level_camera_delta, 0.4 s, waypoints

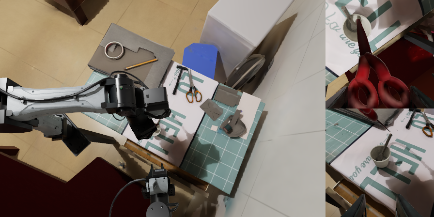R -20 675 -57, -10 51 85, 99 0 11, 32. L -63 634 74, 12 95 -29, 49 -31 -82, 60. Camera 815, 0 97 22, 100 0 0

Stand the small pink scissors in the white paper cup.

R500499500500500500501 L496514487489495514485
